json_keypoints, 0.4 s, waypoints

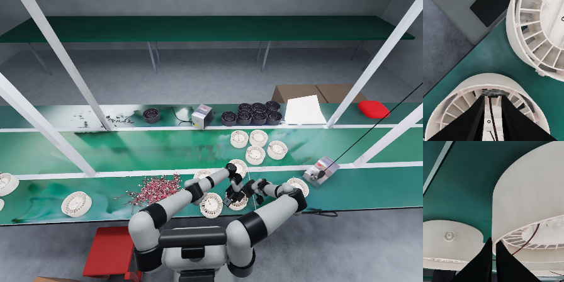R 386 -279 69, 38 32 -87, -68 74 -3, 3. L 305 -189 80, -19 18 -96, 67 74 1, 17. Camera -103 -40 1174, 63 -3 -78, -3 -100 1
{"right": {"points": [340.5, -316.7, 173.6, 394.1, -287.2, 69.7, 378.4, -270.0, 69.1]}, "left": {"points": [327.7, -211.3, 195.5, 317.3, -175.8, 79.9, 292.8, -203.0, 79.5]}}

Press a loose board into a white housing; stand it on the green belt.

{"right": {"points": [340.1, -317.0, 173.2, 392.7, -285.7, 69.5, 379.2, -271.0, 69.0]}, "left": {"points": [321.4, -210.5, 186.1, 304.6, -182.3, 70.3, 291.2, -197.1, 70.3]}}
